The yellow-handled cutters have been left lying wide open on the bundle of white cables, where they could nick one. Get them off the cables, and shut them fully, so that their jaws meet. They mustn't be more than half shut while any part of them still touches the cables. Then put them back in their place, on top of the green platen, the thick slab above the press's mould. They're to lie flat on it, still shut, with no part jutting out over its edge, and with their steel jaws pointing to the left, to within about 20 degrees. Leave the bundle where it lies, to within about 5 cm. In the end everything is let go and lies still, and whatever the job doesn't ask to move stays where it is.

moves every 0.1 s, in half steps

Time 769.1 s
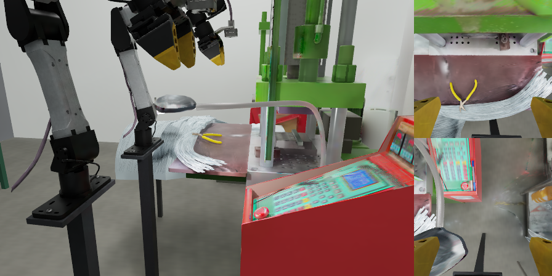C515 R493503372547588494482503402094 L515502492548587493485501401094

L500512508500498502493
L497524515499494506493
L493546530500488510485
L494558542500484512488
L491554540500486510495
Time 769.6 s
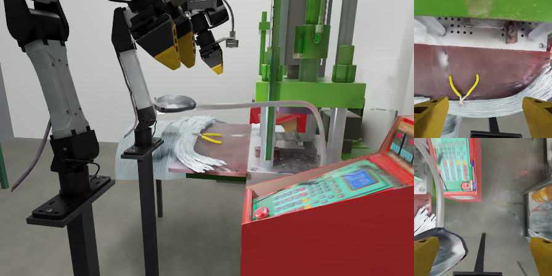C515 R493503372547588494482503402094 L514511497541591496492499400076

L489552541500486510488
L490556545502484510488
L489562549502484512494
L490542534501488508500
L491544536502488510488
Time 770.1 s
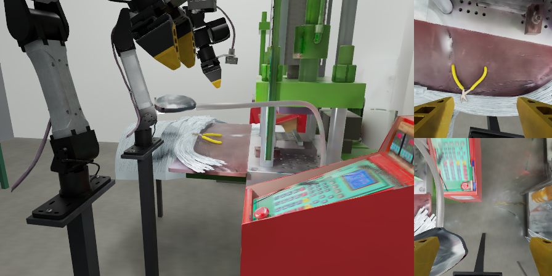C515 R493503372547588494482503402094 L512523505534594499503498400062

L494554542502488512488
L491572551501484516494
L493556536500490512500
L493556536503490514488
L494558542503488514488
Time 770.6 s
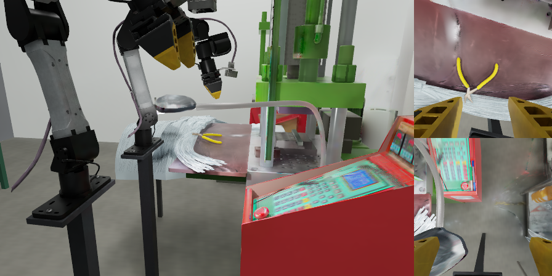C515 R493503372547588494482503402094 L511534512526596502513498401044

L491572549501484518494
L489556537501488514500
L490556534503486514492
L493562536503484514492
L489576539502480520500
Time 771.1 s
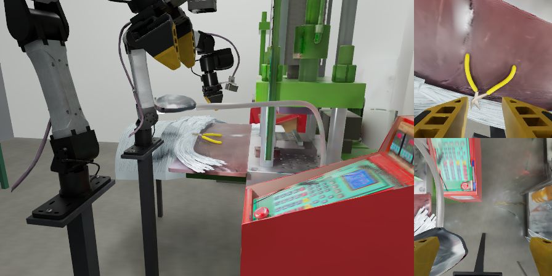C515 R493503372547588494482503402094 L511547520517599503523500403034

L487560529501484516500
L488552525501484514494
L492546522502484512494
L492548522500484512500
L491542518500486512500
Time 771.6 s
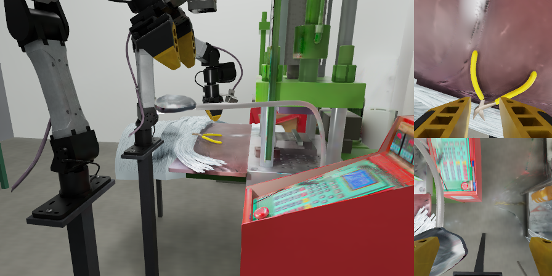C515 R493503372547588494482503402094 L509558523508600504531501405028

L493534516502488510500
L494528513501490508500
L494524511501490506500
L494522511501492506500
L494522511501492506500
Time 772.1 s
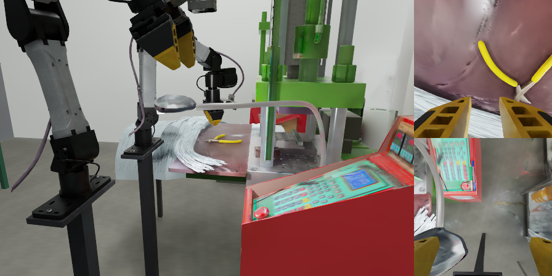C515 R493503372547588494482503402094 L509562525504600504535502406028

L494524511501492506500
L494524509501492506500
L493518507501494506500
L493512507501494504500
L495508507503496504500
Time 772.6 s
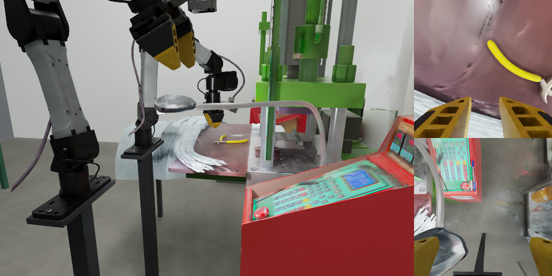C515 R493503372547588494482503402094 L509564526502600504537503407028

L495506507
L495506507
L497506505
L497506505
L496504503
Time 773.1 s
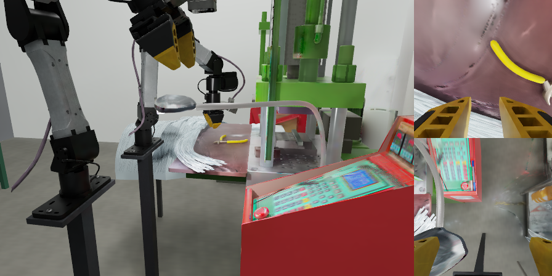C515 R493503372547588494482503402094 L509565526501600505538504407028

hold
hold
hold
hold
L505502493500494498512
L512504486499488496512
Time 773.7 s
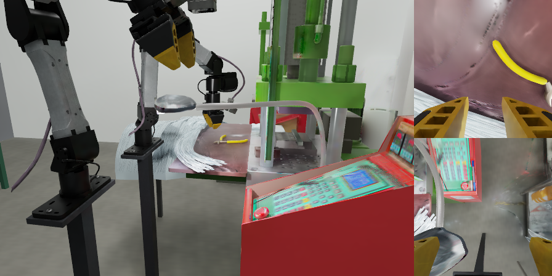C515 R493503372547588494482503402094 L508565526501600506540505408037

L523510469501476494540
L534514455502468489540
L538516444502460489536
L535516447500458492518
L525512461501462494507
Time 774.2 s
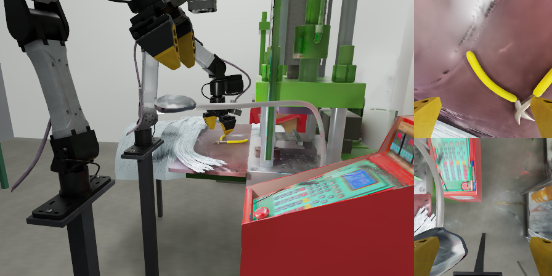C515 R493503372547588494482503402094 L515568519506599508556503417093

L520510468501466494500
L519508472501470494500
L518508474501476496500
L514508477502480498500
L512506479502484498500
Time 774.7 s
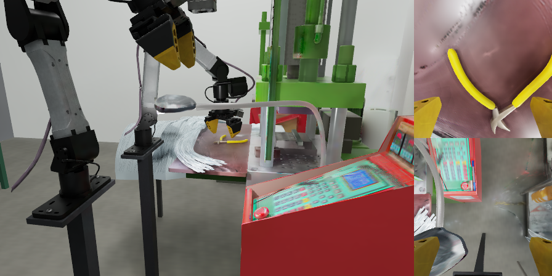C515 R493503372547588494482503402094 L519570514508599510569501428093

L509502484502488498500
L509502484502488498500
L509504484502490498500
L511504482502490498500
L507502484502492498500
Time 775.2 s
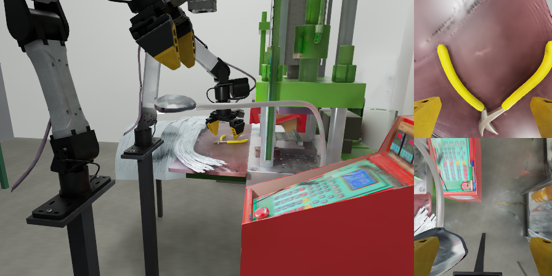C515 R493503372547588494482503402094 L521571512509599511575500434093

L504502489
L503500493
L501500494
L503498493
L503498493
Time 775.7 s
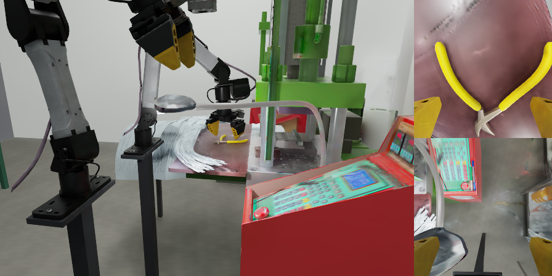C515 R493503372547588494482503402094 L521571511510599511576500435093

L501500496
hold
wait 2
L502506498500504500500
L501514496
L499516494
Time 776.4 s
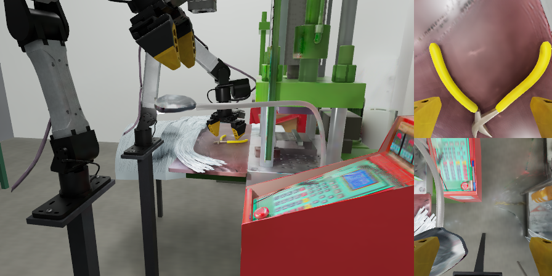C515 R493503372547588494482503402094 L522572510511599512576500435093

L495518495500506502500
L497518496
L498516498
L498516498
L498514498
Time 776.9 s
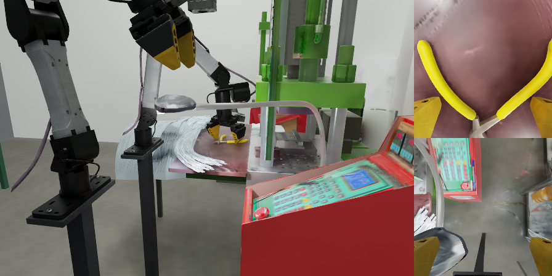C515 R493503372547588494482503402094 L522575510511599512575500434093

L498510500
L498508500
L496508499
L496508499
L496508499
L496508499
L496508499
L496508499
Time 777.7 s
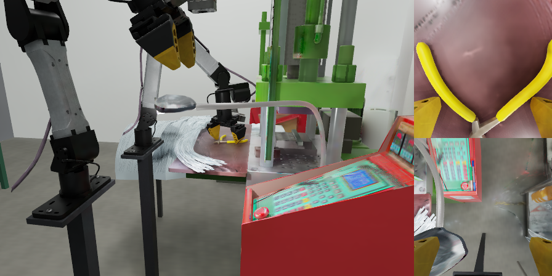C515 R493503372547588494482503402094 L522575510511599512575500434093

L496506499498504502460
L496506499498502502460
L493506497496502503460
L493506495496502503460
L493506495496500503460
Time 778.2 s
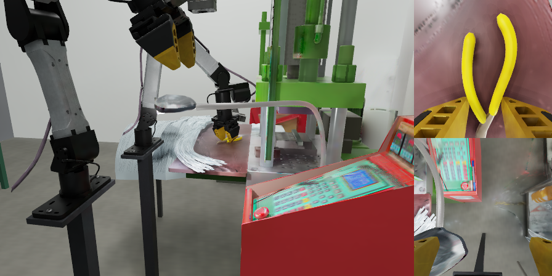C515 R493503372547588494482503402094 L522575510512598513574500433033

L493506497498500502468
L493506497498500502468
L493506497498500502468
L493506497
L493506497
L493506497
L493506497
L493506497
L493506497
L493506497
L493506497
L491498498498504502490
L487488498500510502490
L484468499504522499490
L482446499507530497490
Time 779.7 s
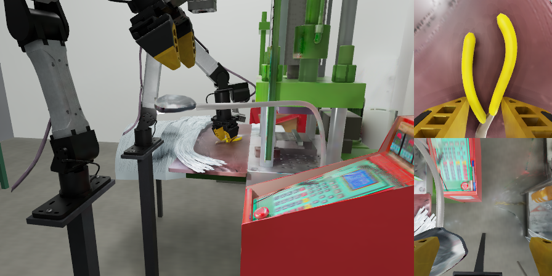C515 R493503372546588494482503402094 L520575510511599513570502428033

L486426501511540494490
L501408506513548485490
L507406507517552483490
L509408506519554484490
L509410506520554486490
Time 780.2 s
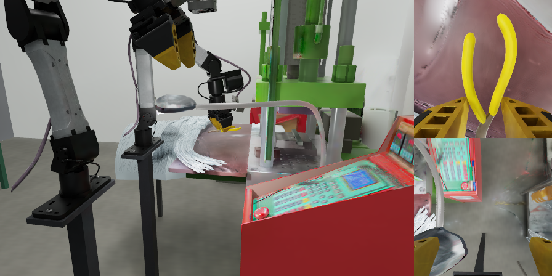C515 R493503372546588494482503402094 L517564509517598514546505412033

L511410506522554486490
L518402507521556482490
L522396506521556480490
L523392506522556477490
L522392506520556478490
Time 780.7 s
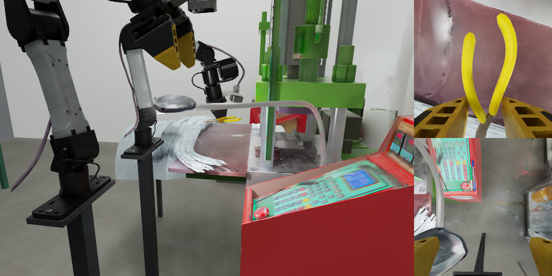C515 R493503372546588494482503402094 L515553509524596515514512402033

L520392506520556478490
L519390505518556478490
L519390503518556478490
L517390503518556476490
L519392503518556476490
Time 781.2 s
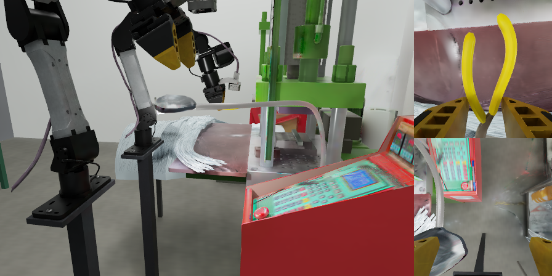C515 R493503372546588494482503402094 L516541509534593514481522404033

L518392501516556477490
L520394498516556477490
L520394496516556477490
L520394496516556477490
L522392496516558477490
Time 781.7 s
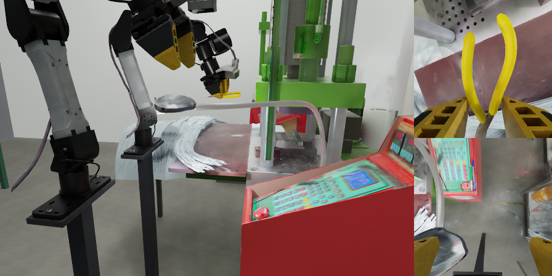C515 R493503372546588494482503402094 L518530510542590508452530418033

L521394494516558477490
L521398492516558477490
L525404491516558479490
L529408490517558481490
L539410489517558481490
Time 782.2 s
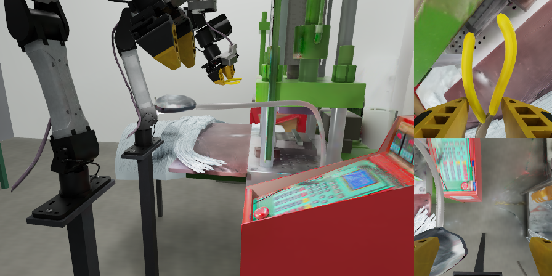C515 R493503372546588494482503402094 L522518509548587500429539442033

L544412488515556481490
L551412488514556479490
L553412488514556479490
L552416486514556479490
L554420484514556479490
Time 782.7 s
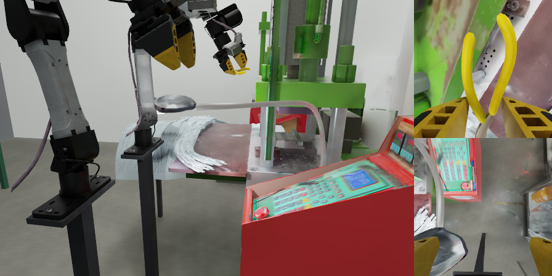C515 R493503372546588494482503402094 L533508508550586490415546472033

L558434483514556479490
L564446482514558477490
L566464481512552479490
L561472480511544482490
L545472479507532482490
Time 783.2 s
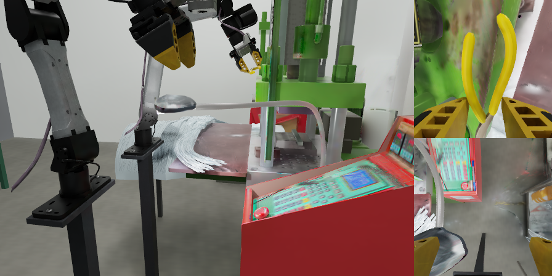C515 R493503372546588494482503402094 L546508508549585482413550501033

L537470479503524483490
L533466482501516484490
L534466483501512484490
L527464483501508484490
L522466486499506486490
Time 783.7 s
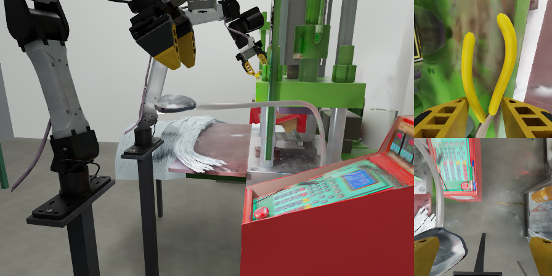C515 R493503372546588494482503402094 L551510507549585479415551509033

L522472486500504488490
L520478488498504488490
L514480489500502490490
L509486492499502492490
L504490491499500494490
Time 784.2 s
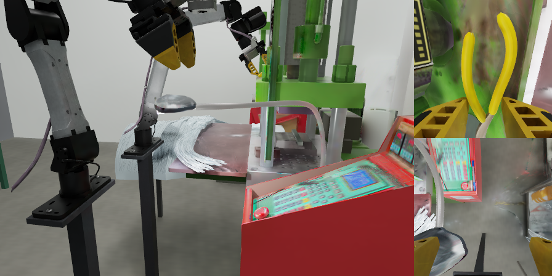C515 R493503372546588494482503402094 L554510506552583478417554510033

L500492492
L497494493
L493494493
L493494495
L493494495
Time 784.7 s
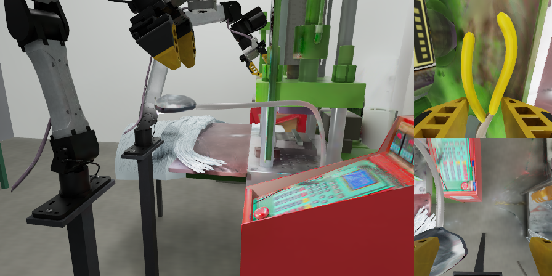C515 R493503372546588494482503402094 L555510506553582478418556510033

L493494493
L493494493
L493494495
L493494495
L493494495
L495494495
L495494495
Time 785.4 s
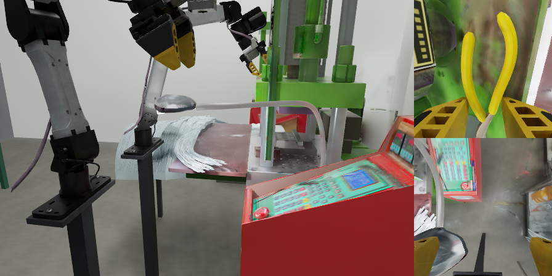C515 R493503372546588494482503402094 L555510506553582478418556510033

L495494495
L495494497
L496494499
L498494500
L498494500
L498494500500500498514
L500494500500500498509
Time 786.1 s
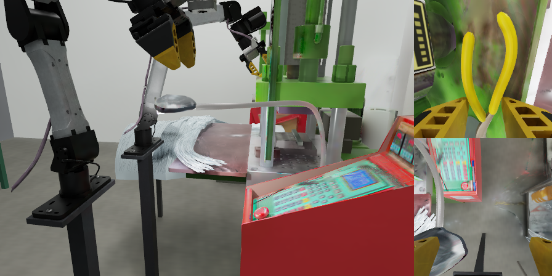C515 R493503372546588494482503402094 L555510505553582478418556510038

L498494500500500498507
L500496502
L500496502
L500496502
L500496502
L496488503
L491480506
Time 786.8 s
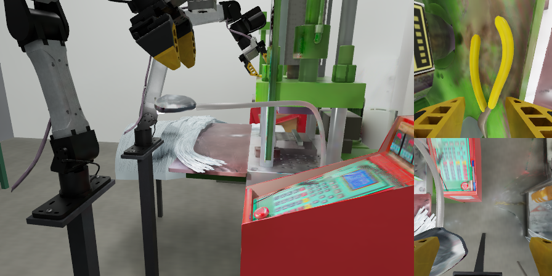C515 R493503372546588494482503402094 L554510505552582478417555510041

L475464507
L465444509
L452428513502502491500
L446418514503504485500
L453426509503504485516
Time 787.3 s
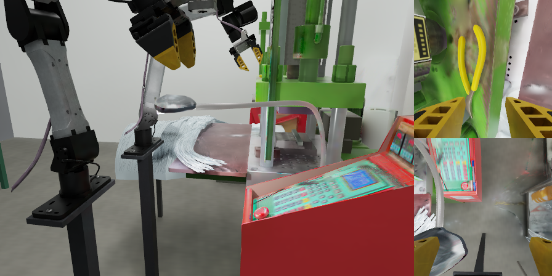C515 R493503372546588494482503402094 L543504506549584478415552508045

L465438507501504485516
L484460503500506490507
L497474505500504492500
L505478503500504492500
L507480503500504492500
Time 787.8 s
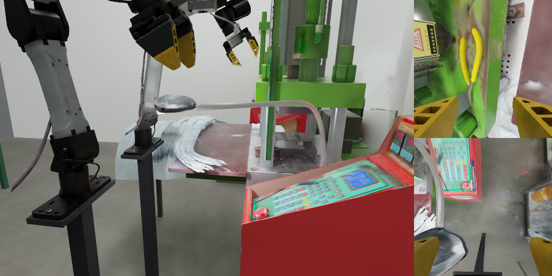C515 R493503372546588494482503402094 L540499507551583478416553509056

L507480503500504492500
L507482503500504492500
L504490501
L504496499
L504498501
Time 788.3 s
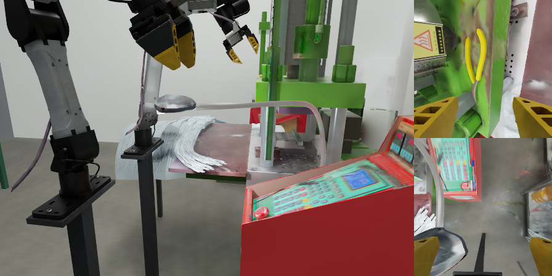C515 R493503372546588494482503402094 L540497507553582477418556511056

hold
hold
hold
hold
hold
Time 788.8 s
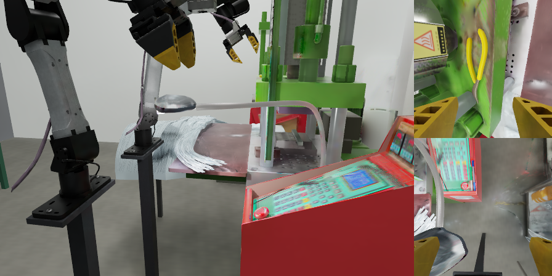C515 R493503372546588494482503402094 L540497507553582477418556511056

hold
hold
hold
hold
hold
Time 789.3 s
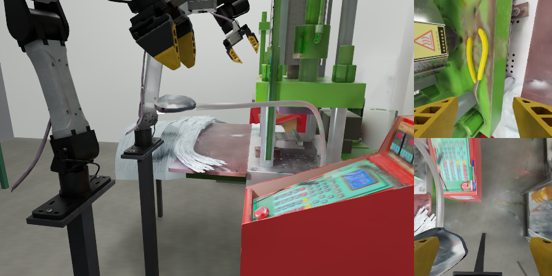C515 R493503372546588494482503402094 L540497507553581477418557511056

hold
hold
hold
hold
hold
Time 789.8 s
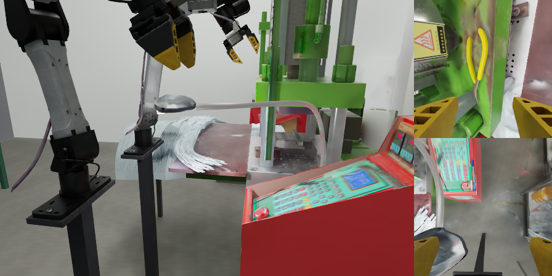C515 R493503372546588494482503402094 L540497507553582477418556511056

done
